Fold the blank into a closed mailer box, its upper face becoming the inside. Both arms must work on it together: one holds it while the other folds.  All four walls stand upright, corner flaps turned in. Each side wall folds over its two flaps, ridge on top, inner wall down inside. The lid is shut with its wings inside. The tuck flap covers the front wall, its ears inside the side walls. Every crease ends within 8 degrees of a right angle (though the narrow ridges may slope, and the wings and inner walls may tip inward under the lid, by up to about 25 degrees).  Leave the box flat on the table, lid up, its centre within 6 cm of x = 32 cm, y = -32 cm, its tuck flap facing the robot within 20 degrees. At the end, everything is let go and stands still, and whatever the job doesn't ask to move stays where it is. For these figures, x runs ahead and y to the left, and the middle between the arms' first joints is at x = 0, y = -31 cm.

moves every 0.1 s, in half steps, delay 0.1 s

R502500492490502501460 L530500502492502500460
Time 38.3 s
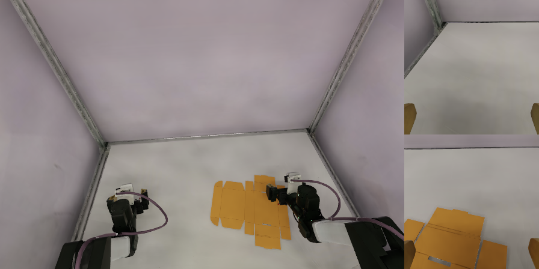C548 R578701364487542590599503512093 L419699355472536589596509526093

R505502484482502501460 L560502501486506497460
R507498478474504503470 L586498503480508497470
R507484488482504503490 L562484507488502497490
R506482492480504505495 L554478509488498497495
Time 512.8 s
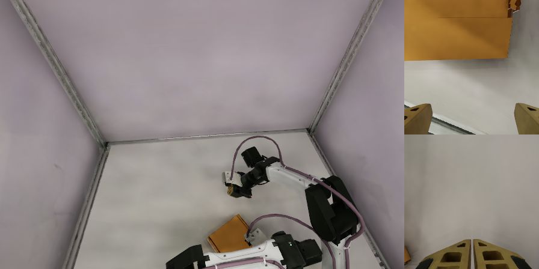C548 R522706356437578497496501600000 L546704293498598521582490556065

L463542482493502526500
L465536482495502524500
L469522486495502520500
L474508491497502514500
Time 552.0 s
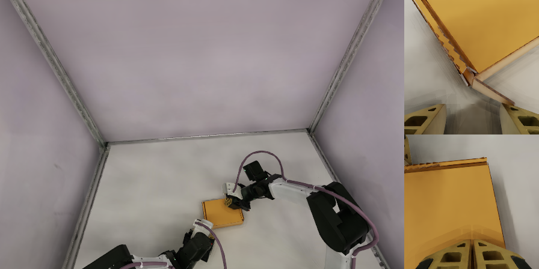C548 R518709346426567497496501600000 L497718319533567567590498457041

R503504490 L510486509504500496500
R503504490 L508486508504500496500
R503504490 L508488508504500496500
R503504490 L508488508504500496500
R503504490 L510488507504500496500
R503504490 L510488507504500496500
R503504490 L508488508504500494500
R503504490 L506488508504498496500
R505504490 L508488508504500496500
R503504490 L510488507504500496500
R503504490 L508488506504500494500
R503504490 L508488506504500494500
R503504490 L508490506504498496500
R503504490 L508490506504500496500
R503504490 L506490506
R503504490 L506490508
R503504490 L506490506504498496500
R503504490 L506490506
R503504490 L506490506
R503504490 L506490508
R503504490 L502490502504498496537
R503504490 L500490496502498496537
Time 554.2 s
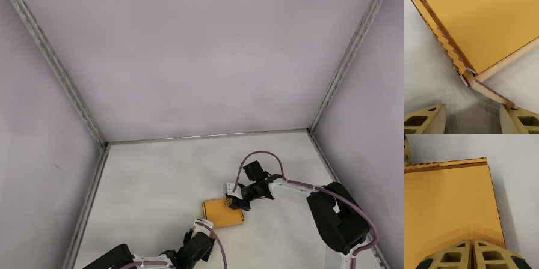C548 R518709346426567497496500600000 L497718320533567567590499457041

R503504490 L500492494502500494521
R501506488 L502494492
R501504488 L503496490
R501504488 L503496490
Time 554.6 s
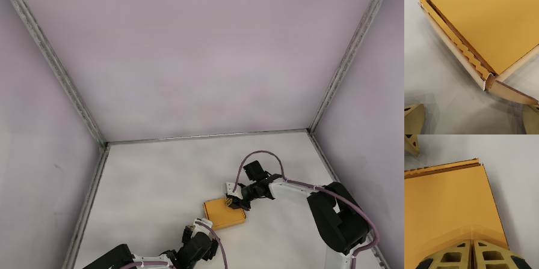C548 R518709346427568497496500600000 L497718321531566568591500459077

R501504488 L504496498
R501504488 L508496502
R501504488 L510496507
R501504488 L511496511
R501504488 L517496515
R501504486 L517496519
R501506486 L511500515
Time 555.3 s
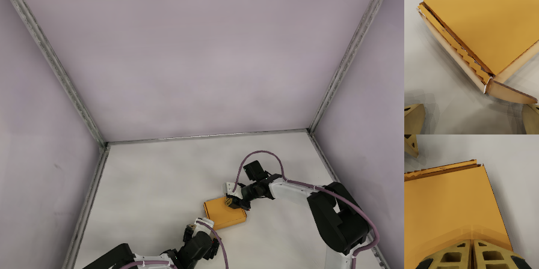C548 R518709346427568498497499600000 L498717321533565568590499457078

R501506486 L505500512
R501506484 L501500510
R501506484 L499500510
R501506484 L500502508
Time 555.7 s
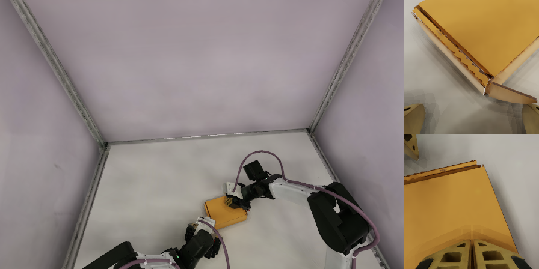C548 R518709346427568498497499600000 L499717322534565568590499456078

R501506484 L500500508
R501506484 L498500508
R501506484 L498500508
R501506484 L498500506
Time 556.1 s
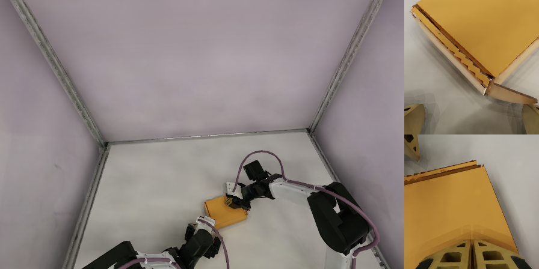C548 R518709347427568498497499600000 L500717322535565567590498456078

R501506484 L498498506
R501506484 L498498506
R501506484 L498498506
R501506484 L496498506
R501506484 L496498504
R501506484 L496498504
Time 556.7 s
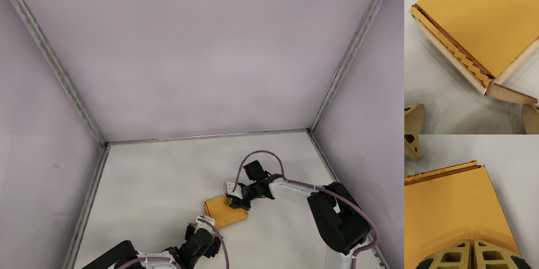C548 R518709347427568498497499600000 L500717322535565567590497456078

R501506484 L496500504
R501506484 L498498504
R501506484
R501506484
R501506484
R501506484 L494500492
R501506484 L491500481
R501506484 L492498466
R501506484 L493496450
R501506484 L501498444496492502500
R501506484 L509504442492488502500
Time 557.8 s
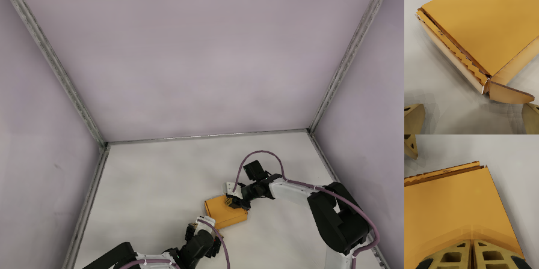C548 R518709347427569499497499600000 L501715322534562570591497459078

R501506482 L513522447484484507500
R503506480 L503550442477484519500
R503504478 L481580451468484530500
R505504478 L460606460464486542500
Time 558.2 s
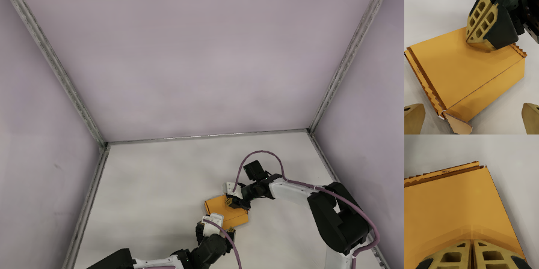C548 R518709346427569498497499600000 L512703323537551578593482468078

R505504478 L444614461463492546500
R505506480 L440608459467500546500
R505506482 L440604457469506546500
R505506482 L442600461469508546500
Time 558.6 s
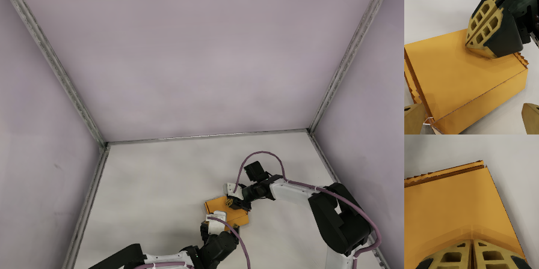C548 R519709345427568498497500600000 L514705325531553578595480476078

R505504484 L446598463471510547500
R505504484 L450596459472512545500
R505506482 L452598457470514544500
R505504482 L452598455470516544500
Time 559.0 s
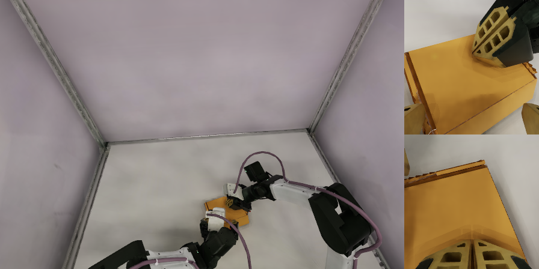C548 R519709345427568498497500600000 L513705328529554579596480479078

R505504482 L455596449470516544500
R505506482 L457596442470518544500
R505504484 L459598438470520544500
R505504484 L457598438470520544500
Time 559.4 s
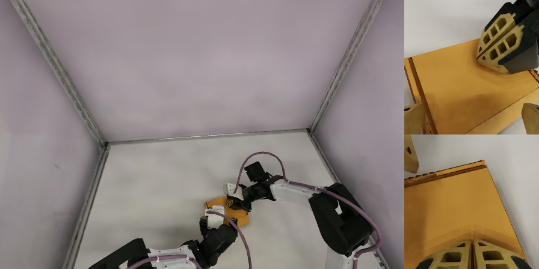C548 R519709345427568498497499600000 L513705330527553580596480480078

R505506484 L457598438470518544500
R505506484 L455594439470516542500
R505504484 L453586445472512539500
R505504482 L456570454476510533500
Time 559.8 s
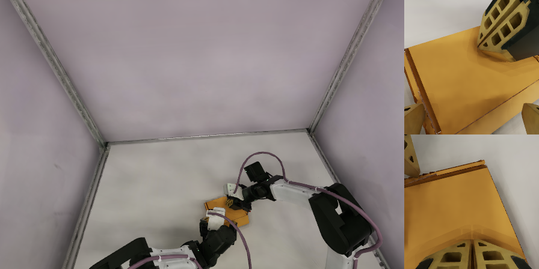C548 R519709345427568498497499600000 L513708328527557577596485477078

R505504482 L456568456476506531500
R505506484 L458564458477504527500
R505504484 L460564460477504525500
R505504484 L460564460477502525500
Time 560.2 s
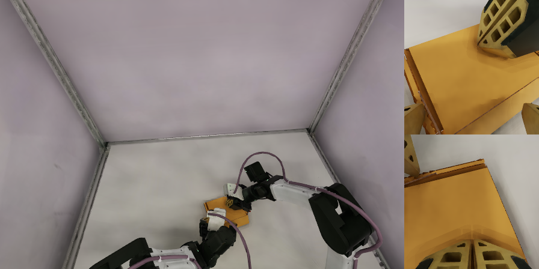C548 R519709345427568498497499600000 L512708328527557577596488475078

R505504484 L460562460477502525500
R505506482 L460562460475502525500
R505506484 L460562460475502525500
R505506482 L460562460475502525500
R505506484 L460562460477502525500
R505506484 L460562460477502525500
R505506484 L460562460477502525500
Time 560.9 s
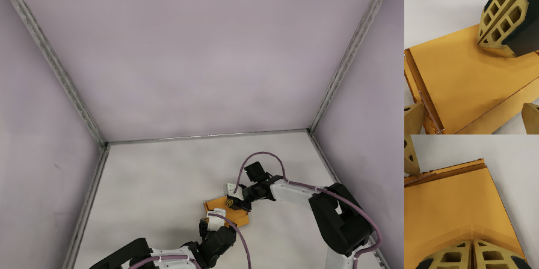C548 R519709345427568498497499600000 L512709328527557578596488475078

R505506482 L462562460475502525500
R505506482 L464560462475504523500
R507504484 L464560462475504523500
R505504484 L466560462475504523500
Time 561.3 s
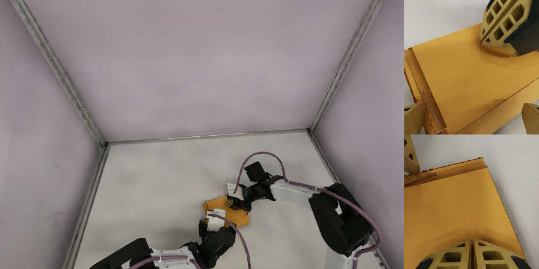C548 R519709345427568498497499600000 L512709328526557578596489476078

R505506482 L466560462475504523500
R505506484 L466560462475504523500
R505504484 L466560462475504523500
R505506484 L466560462475504523500
R505504484 L466560462475504523500
R505504484 L466560462475504523500
R507506484 L466560462475504523500
R500500500500500500500 L500500500500500500500
hold
L498504498
L496506498
L496506498
L496506498
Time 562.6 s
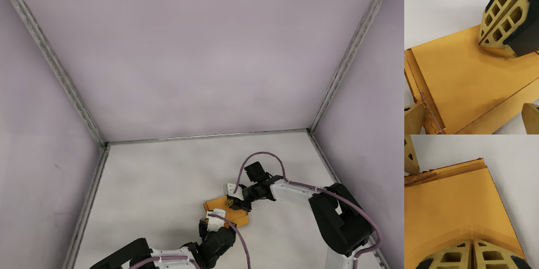C548 R519709345427568498497499600000 L512708328527556578596488475078

L496502498
L498498498
L498494498
L500490500
L500482500
L500476500
L500472500
L502466500
L506458502
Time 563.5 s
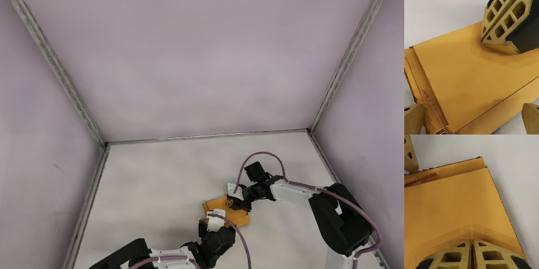C548 R519709345427568498497499600000 L511709327526558577596490475078

L508452504
L510452507504498494500
L510452509506498492500
L511450511506498492500
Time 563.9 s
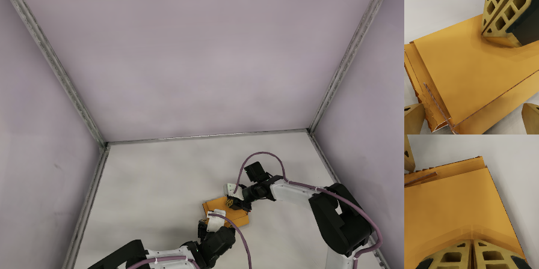C548 R519709345427568498497499600000 L510709326525561575596492474078

L513450513509496490500
L513450513509496490500
L513450515509496490500
L511454513509496490500
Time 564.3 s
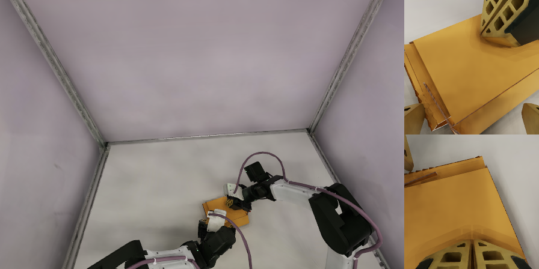C548 R519709345427568498497499600000 L511708326526561575596492474078

L505468510506496494500
L498488506
L494500504
L494502502
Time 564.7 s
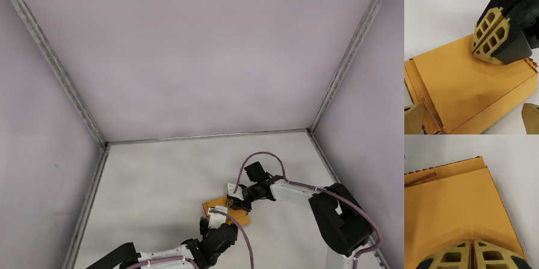C548 R519709345427568498497499600000 L513703327528558576596488474078

L496502502
hold
hold
hold
